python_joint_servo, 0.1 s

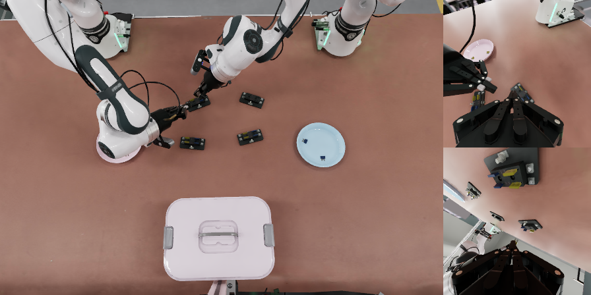R joints 8 36 18 -111 49 105 2, 360 -128 106, -66 61 -44, -39 -78 -49, 1. L joints -53 28 -12 -117 -56 168 97, 306 -92 109, -3 -55 -83, -96 24 -13, 3. Camera 869 28 1034, -35 -3 -94, -1 100 -2
right.servo_j([0.135, 0.632, 0.309, -1.937, 0.847, 1.837, 0.042])
right.gripper.move(0.001)
left.servo_j([-0.929, 0.489, -0.213, -2.045, -0.983, 2.934, 1.692])
left.gripper.move(0.003)

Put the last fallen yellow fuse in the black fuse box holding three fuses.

right.servo_j([0.113, 0.630, 0.323, -1.947, 0.799, 1.862, -0.206])
right.gripper.move(0.000)
left.servo_j([-1.060, 0.542, -0.107, -2.010, -0.937, 2.979, 1.398])
left.gripper.move(0.000)
